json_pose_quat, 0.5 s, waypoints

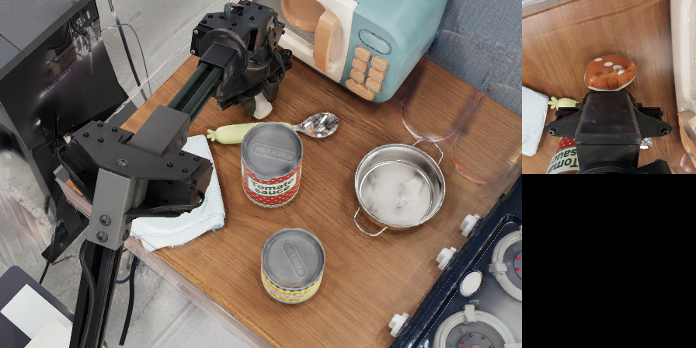R 403 145 16, 2 1 -100, 97 -23 2, 17. Camera 39 -178 852, 32 28 -91, 65 -76 0
{"arm": {"position": [0.403, 0.145, 0.016], "rotation": [0.003, 0.784, 0.620, 0.009], "gripper": 0.017}}

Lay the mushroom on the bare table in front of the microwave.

{"arm": {"position": [0.402, 0.146, 0.015], "rotation": [0.002, 0.783, 0.621, 0.008], "gripper": 0.040}}
